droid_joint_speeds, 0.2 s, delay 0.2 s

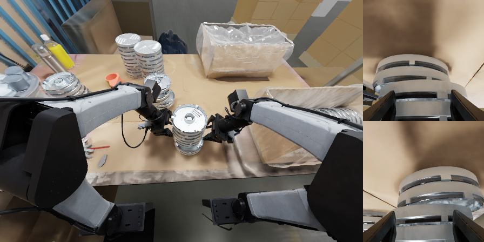R joints 0 91 55 -45 -34 106, 291 -138 70, 13 56 -82, -97 23 1, 59. L joints -20 108 76 -52 33 -103, 313 20 72, -9 -54 -84, 99 -15 -2, 59. Camera 52 2 548, 54 -5 -84, -6 -100 3

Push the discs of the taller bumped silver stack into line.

[0.07, 0.00, -0.15, 0.15, 0.00, 0.02, 0.18, -0.07, 0.04, -0.12, 0.14, 0.06, 0.01, 0.19]
